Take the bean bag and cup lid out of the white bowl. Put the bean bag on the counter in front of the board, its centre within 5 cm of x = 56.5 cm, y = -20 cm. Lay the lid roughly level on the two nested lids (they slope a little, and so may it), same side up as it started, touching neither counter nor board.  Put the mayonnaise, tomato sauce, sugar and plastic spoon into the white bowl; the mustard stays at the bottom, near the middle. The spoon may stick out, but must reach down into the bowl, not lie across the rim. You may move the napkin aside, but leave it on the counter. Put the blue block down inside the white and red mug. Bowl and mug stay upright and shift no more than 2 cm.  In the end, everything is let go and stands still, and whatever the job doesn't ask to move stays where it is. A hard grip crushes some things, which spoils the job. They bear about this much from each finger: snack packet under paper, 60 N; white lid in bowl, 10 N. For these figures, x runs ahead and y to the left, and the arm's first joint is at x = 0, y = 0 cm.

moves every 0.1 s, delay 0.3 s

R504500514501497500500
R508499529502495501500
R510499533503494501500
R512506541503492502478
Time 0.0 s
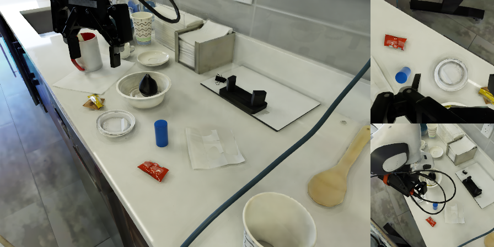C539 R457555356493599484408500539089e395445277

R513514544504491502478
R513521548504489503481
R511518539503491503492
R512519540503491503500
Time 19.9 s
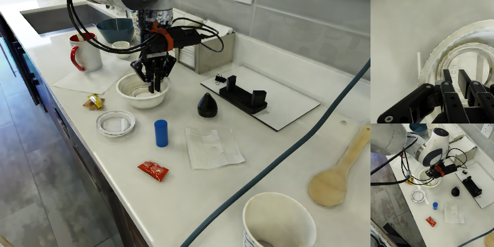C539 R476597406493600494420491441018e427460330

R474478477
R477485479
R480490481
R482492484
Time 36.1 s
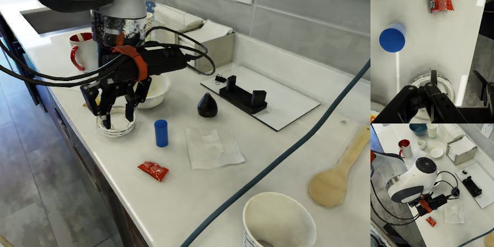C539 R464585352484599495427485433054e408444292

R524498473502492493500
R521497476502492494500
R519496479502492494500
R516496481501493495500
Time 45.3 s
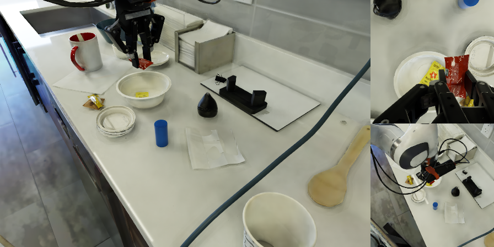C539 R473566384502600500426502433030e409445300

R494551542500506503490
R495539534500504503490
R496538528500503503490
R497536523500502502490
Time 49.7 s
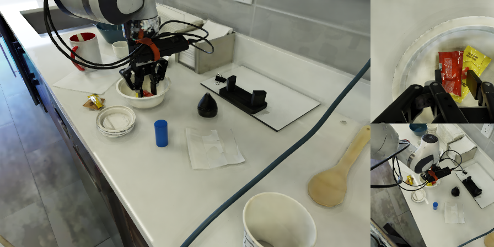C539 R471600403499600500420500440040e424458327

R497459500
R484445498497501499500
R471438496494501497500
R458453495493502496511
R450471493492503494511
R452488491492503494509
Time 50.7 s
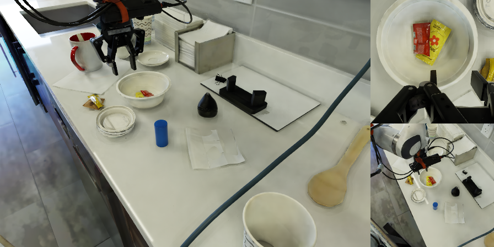C539 R455581403503600495420499440051e414450316

R479503495495503495500
R483501496495503495500
R485501496496503495500
R486501497496502496500
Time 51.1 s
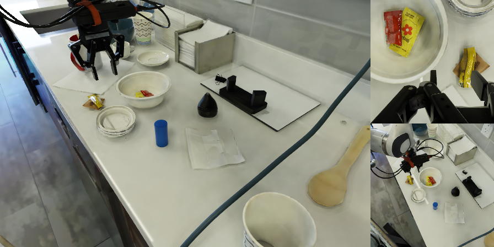C539 R444584402506599490419499441051e411449316

R488501497496502496500
R491500497497502496500
R492500498497502496500
R493500498497502496500
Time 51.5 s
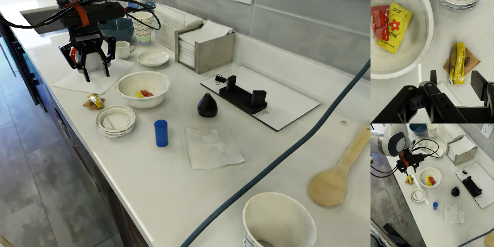C539 R438585401507599487418498442051e410449317

R493500498497502496500
R494500498497502496500
R496500499497502496500
R499499499498502496500
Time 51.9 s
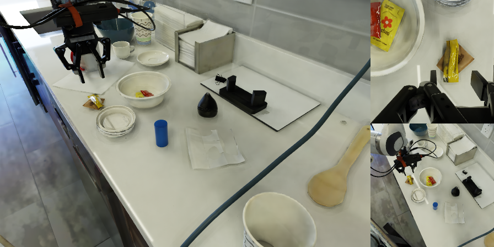C539 R435585400508599485418498443051e409449317

R501499500498502496500
R502499500498501497500
R502499500498501497500
R502499500498501497500
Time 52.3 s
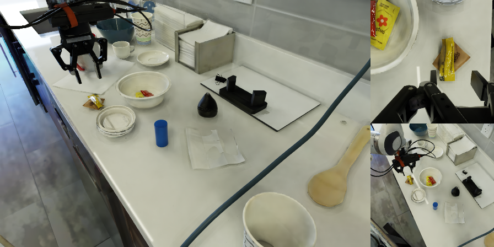C539 R433586400509598484418498443051e409449317

R501499501499501497500
R501499502
R502499502
R503499502
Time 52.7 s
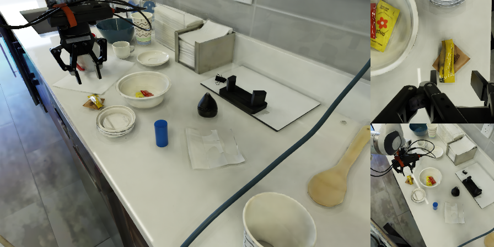C539 R433586399510598483417499444051e408449317

R503499502
R502500501
hold
hold
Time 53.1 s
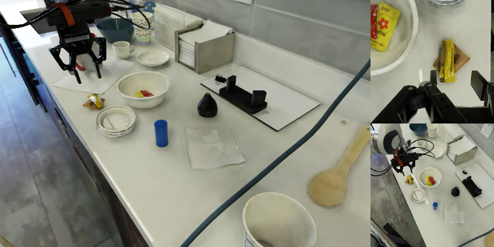C539 R433585400512598483417500444051e408449317

hold
R500512498505498505500
R501522496511496509500
R501530496513496511500
R502531493512496509500
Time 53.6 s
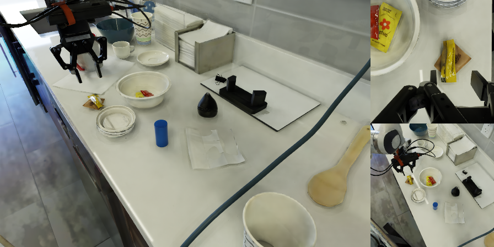C539 R433585400512598483417500444051e408449317

R502528494510497507500
R500523497508497506500
R500518499507498505500
R500512501506498503500
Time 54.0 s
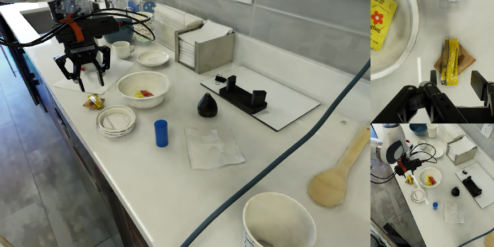C539 R434592399504600493419499442051e410449317

R501510501505499502500
R500510501504499502500
R500511500503499502500
R501512500503499502500
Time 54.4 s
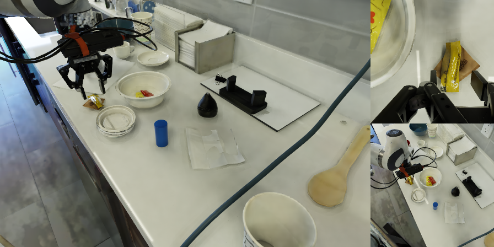C539 R434597398501600497420499440051e411450319

R501511501503500501500
R501510501503500501500
R501507501503500501500
R501505501
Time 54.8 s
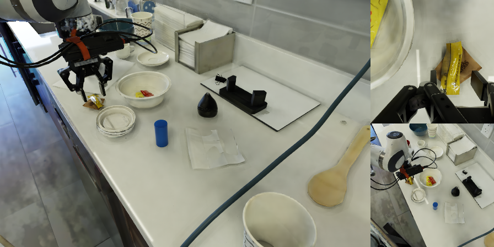C539 R433599398501600497420499440051e412451321

R502504501
R502503501
R502503501
R501503500
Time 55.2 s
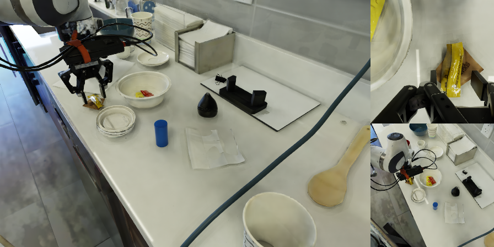C539 R433600398500600497420499440051e412452322

R499502499501499501460
R498501499501499501460
R498500500500499501460
R498501499500500500462
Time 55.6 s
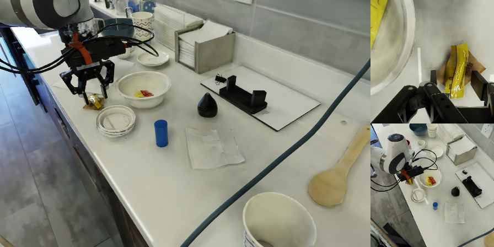C539 R434601399500600499420500440050e412452322

R498502498499500500472
R498502498499500500476
R498502498499500500476
R498501498499500500477
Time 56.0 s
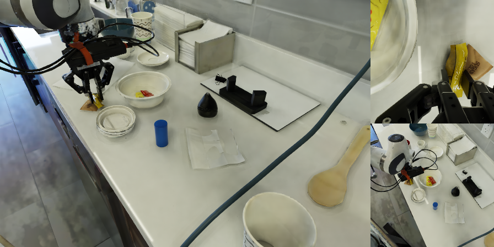C539 R434601399500600500420500440024e413452322

R498501498
R499501498
R499501498
R499501498
R499501499
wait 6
R503479499500501500490
R507457499500502500490
R515437501500505500490
R522419505502507500490
R520431506504506500490
R530436505504506500490
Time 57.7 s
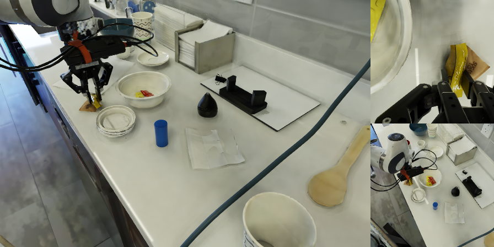C539 R434598397499600497420498440024e412451319

R539442504504506500490
R548458505503506500490
R554473507503506500490
R553486507503504501490
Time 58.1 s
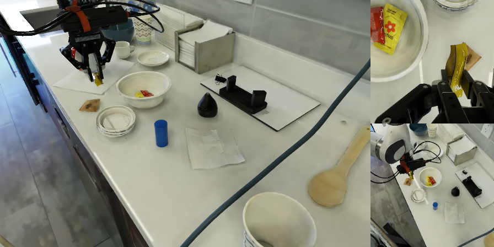C539 R440581398500600497417498445024e409447310

R547504508503503501490
R542518509503503501490
R538527512503503501490
R531531514504502500490
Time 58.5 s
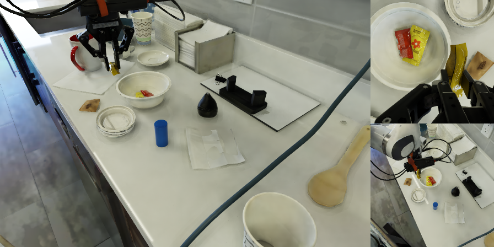C539 R453575397500600497413499451024e410447308

R525530515504501500490
R520525515505500500490
R517518515505499499490
R516511514505499499490
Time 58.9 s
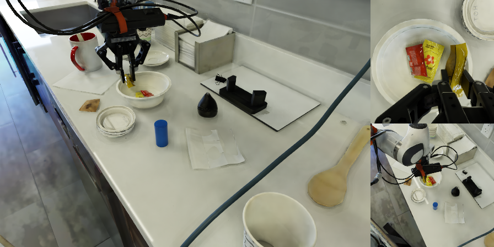C539 R461585396499600496411497455024e415449315

R516506513505499499490
R515501512505499499490
R515500512505499499490
R514500511505499499490
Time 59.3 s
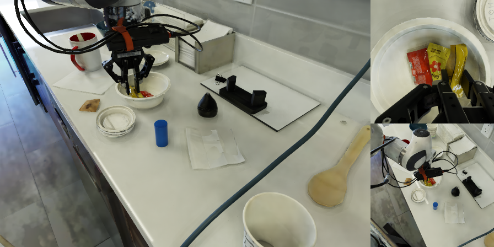C539 R462593397499600495411497455024e419453321

R514500511505499499490
R514500511505499499490
R514499511505499499490
R514497511505499499490
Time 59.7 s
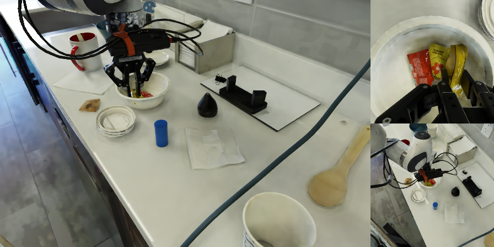C539 R462596397499600495411497455024e420454323

R514495511505499499490
R514494511505499499490
R514493511505499499490
R514492511505499499490
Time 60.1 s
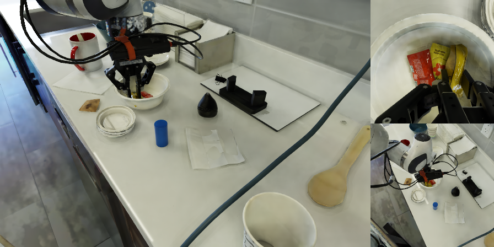C539 R462598397499600495411497455024e421455324

R514492511505499499514
R514492511505499499510
R511493508504499499510
R507495505
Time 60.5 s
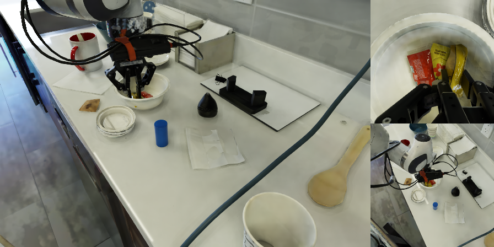C539 R463599398499600496411497455024e421455324

R502497503
hold
hold
R498500500
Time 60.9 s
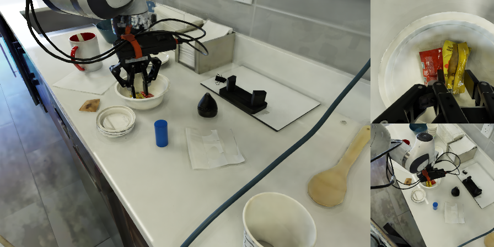C539 R466597400500600499411499455033e421455324

R498500500
R498500500
R498500500
R498500500
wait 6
R497476498
R495451497
R487439495505508500535
R479433491509516500535
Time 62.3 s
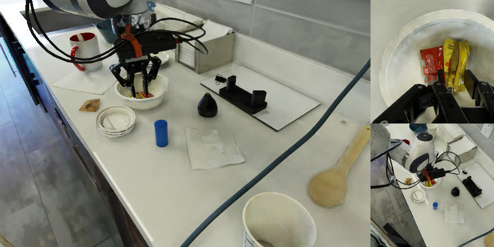C539 R466597401500600500411500454033e421454323

R466448484511521500533
R455466476512523501523
R462482478509517500514
R462498478510518500500
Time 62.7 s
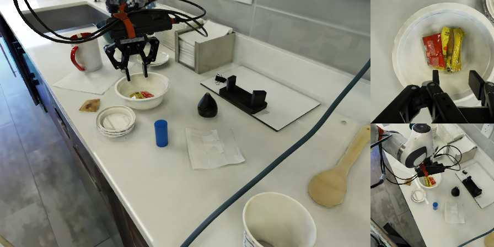C539 R464583402500600506408503461050e416450315

R462508480511519501500
R469510484509516501500
R469512484509516502500
R471511486509516502500
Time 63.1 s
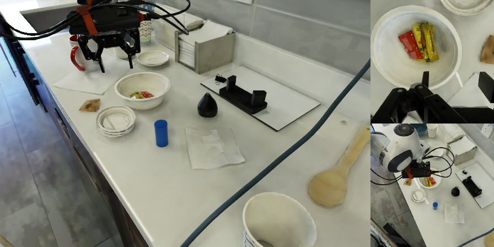C539 R453578398501599517402505479069e408445304

R472510488509516502500
R479506490507511501500
R482504492506510501500
R485502494506509501500
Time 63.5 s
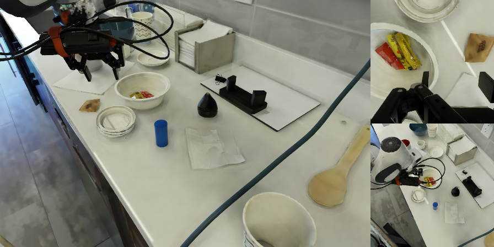C539 R444583395503597526400504496069e406445301

R486501495505508501500
R487502495505506501500
R490502495504504501500
R492502496504503501500
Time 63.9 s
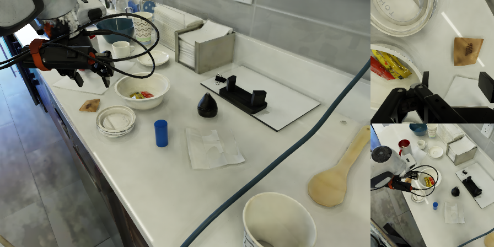C539 R438586393504595531400502507069e404445301

R493502497503503500500
R494503498503503500500
R495503499
R498503500
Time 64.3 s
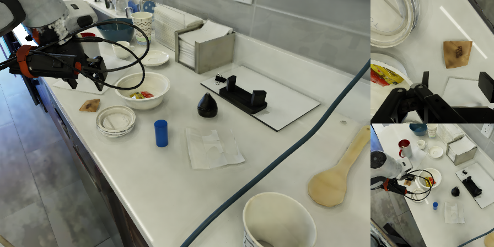C539 R434587391505594535401500513069e404445302

R501502503
R503501504
R504501504
R504501505
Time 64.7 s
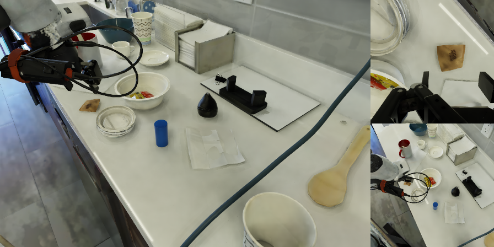C539 R432587390505593537401499516069e403445302

R504500505
R503500505
R502501504
R501501503
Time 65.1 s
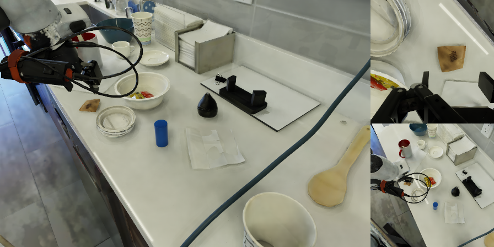C539 R432587389505593537401499516069e403445302

hold
hold
hold
hold
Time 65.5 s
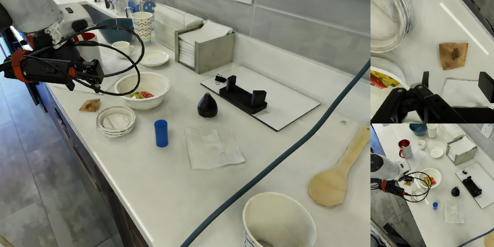C539 R433588391506593537401500515069e404445303

hold
R498511501500499500500
R496520503500498500500
R496527505500497500500e496511544
R497530509500496500500e497513548
